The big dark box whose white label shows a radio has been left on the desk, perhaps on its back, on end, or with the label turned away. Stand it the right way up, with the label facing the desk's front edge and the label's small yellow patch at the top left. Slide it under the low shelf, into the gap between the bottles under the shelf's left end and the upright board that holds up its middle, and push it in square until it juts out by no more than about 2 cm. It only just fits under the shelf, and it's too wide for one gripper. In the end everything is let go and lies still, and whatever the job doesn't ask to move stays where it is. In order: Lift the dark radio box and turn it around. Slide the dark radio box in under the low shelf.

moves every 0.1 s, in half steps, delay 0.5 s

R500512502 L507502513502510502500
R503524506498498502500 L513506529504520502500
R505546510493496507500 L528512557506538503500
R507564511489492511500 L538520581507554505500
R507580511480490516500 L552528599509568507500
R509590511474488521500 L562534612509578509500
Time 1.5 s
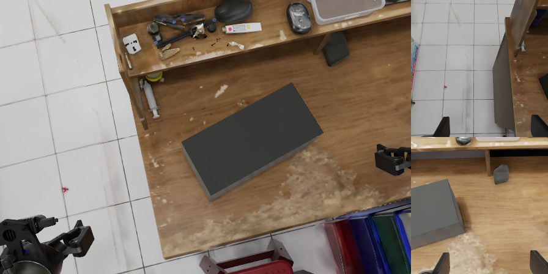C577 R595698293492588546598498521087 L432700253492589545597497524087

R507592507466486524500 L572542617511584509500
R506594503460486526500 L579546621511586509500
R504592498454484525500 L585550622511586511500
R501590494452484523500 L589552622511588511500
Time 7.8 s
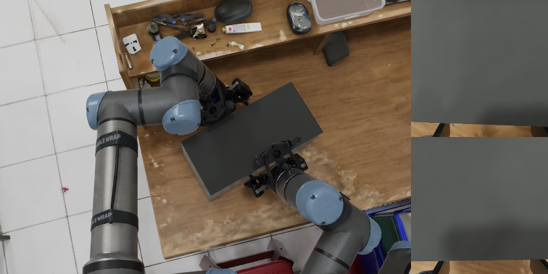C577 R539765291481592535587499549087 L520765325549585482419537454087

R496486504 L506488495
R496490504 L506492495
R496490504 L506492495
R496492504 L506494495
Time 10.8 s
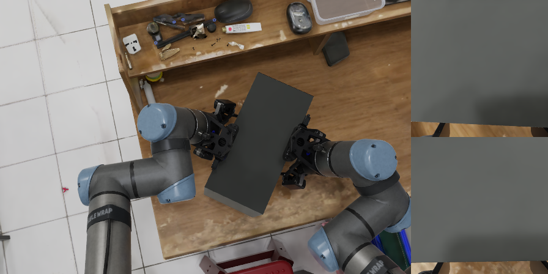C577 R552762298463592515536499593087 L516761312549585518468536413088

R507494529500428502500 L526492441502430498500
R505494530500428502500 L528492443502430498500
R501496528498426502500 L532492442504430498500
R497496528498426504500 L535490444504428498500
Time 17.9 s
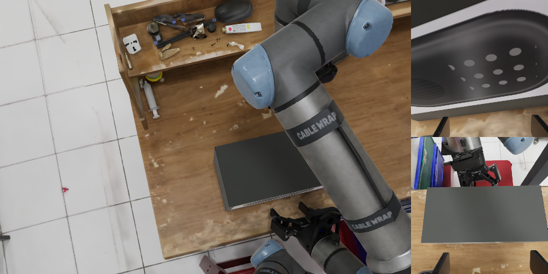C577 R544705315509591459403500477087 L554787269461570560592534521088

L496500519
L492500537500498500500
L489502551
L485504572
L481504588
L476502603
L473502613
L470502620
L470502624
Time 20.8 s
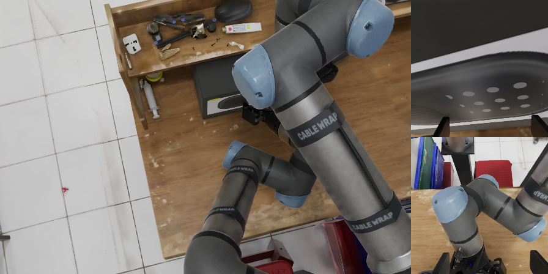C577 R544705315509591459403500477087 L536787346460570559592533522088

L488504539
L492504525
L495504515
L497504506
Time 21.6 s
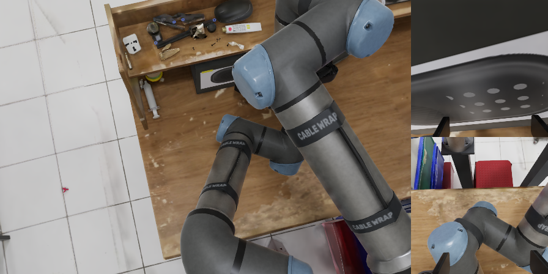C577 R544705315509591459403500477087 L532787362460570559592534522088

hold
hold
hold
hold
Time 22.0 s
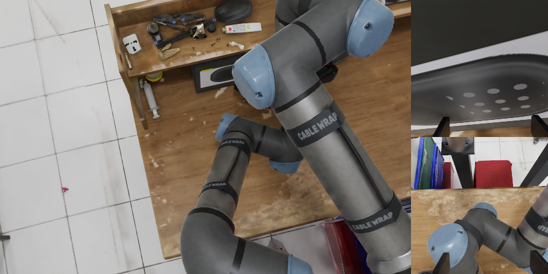C577 R544705315509591459403500477087 L531787362460570559592534522088

hold
L504498483
L507498469
L512488437
L519474408
L518454382
L516436364
L511426366
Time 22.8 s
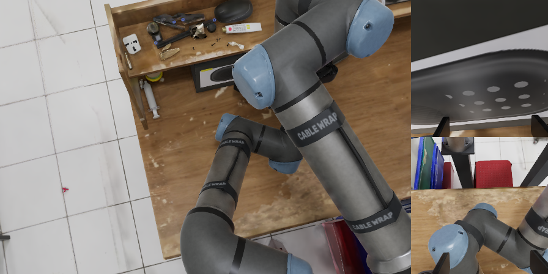C577 R544705315509591459403500477087 L531788362460570559591534522088

L505420375
L502428399
L500438420
L501456446
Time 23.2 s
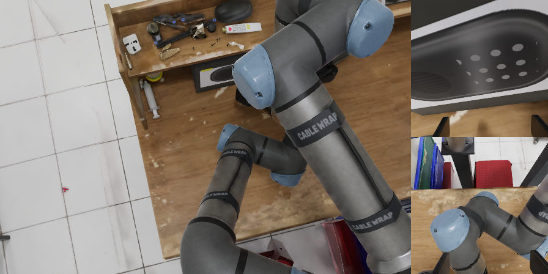C577 R544705315509591459403500477087 L533785350460570559591534522088

L501470466
L502482480
L501488490
L501492494
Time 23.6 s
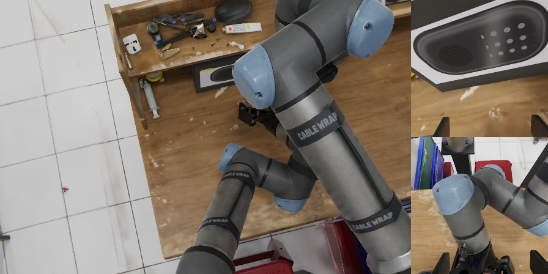C577 R544705315509591459403500477087 L533776336460570559591534522088

L502494498
L502496498
hold
hold
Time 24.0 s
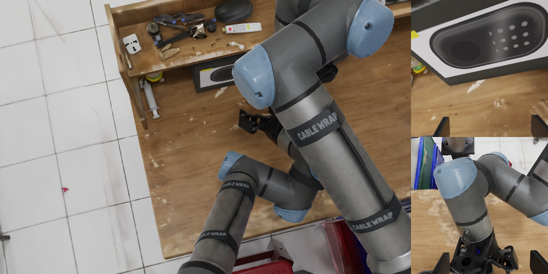C577 R544705315509591459403500477087 L533773333460570559591534522088

hold
hold
hold
hold
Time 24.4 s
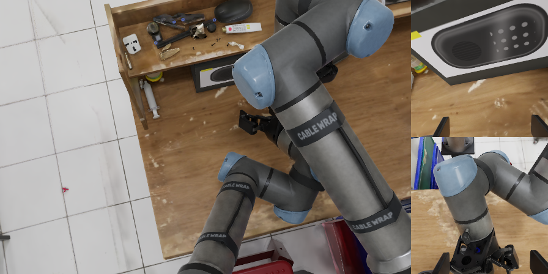C577 R544705315509591459403500477087 L533772332460570559592534522088

hold
hold
hold
hold
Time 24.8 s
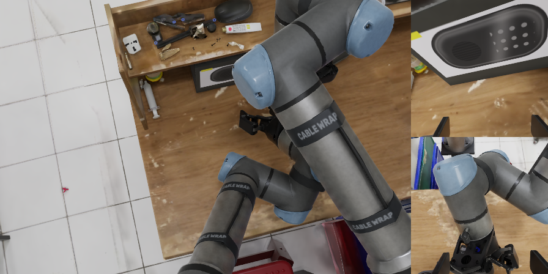C577 R544705315509591459403500477087 L533772332460570559592534522088

hold
hold
hold
hold
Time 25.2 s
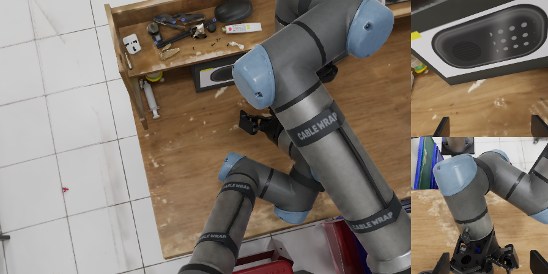C577 R544705315509591459403500477087 L533772332460570559592534522088

hold
hold
hold
hold
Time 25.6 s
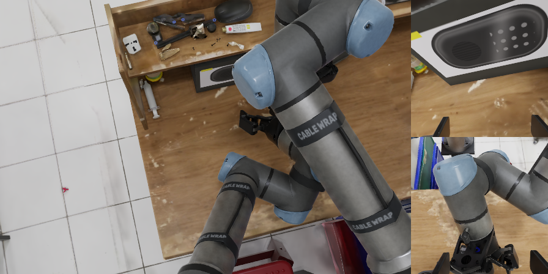C577 R544705315509591459403500477087 L533772332460570559592534522088

done
